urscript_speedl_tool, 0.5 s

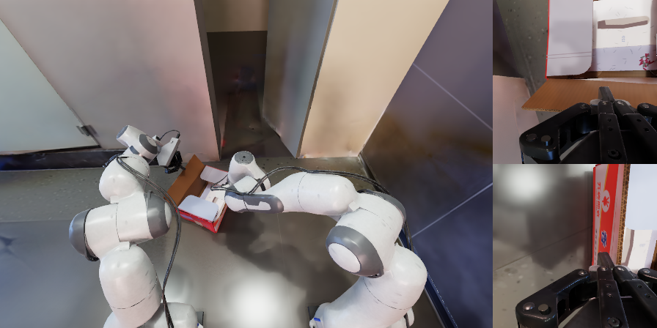R -86 895 536, -20 97 9, -92 -22 33, 0. L -342 853 694, 47 87 15, -33 33 -88, 0. Camera 1106, -1 76 65, 100 1 0

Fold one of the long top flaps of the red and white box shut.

speedl(in_tool([-0.001, 0.143, 0.101, 0.00, 0.00, 0.00]), a=5) # right
rq_move(253) # right
speedl(in_tool([-0.100, 0.071, 0.050, 0.16, 0.20, 0.05]), a=5) # left
rq_move(255) # left
